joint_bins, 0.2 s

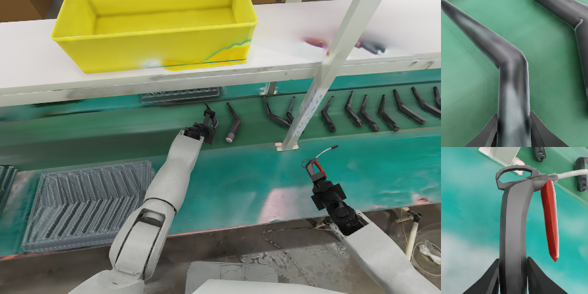R joints 19 -38 19 102 -8 -27 -10, 454 -296 98, 77 1 -64, 37 -82 43, 25. L joints 20 7 -15 -52 0 27 16, 715 142 34, 62 -26 -74, -38 -92 1, 28. Torso joints -135. Base. Head 4 60. Camera 157 65 894, 49 2 -87, 5 -100 0

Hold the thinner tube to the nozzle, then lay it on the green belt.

128 132 104 121 100 116 148 0 133 125 127 143 128 120 128 0 128 128 128 128 128 128
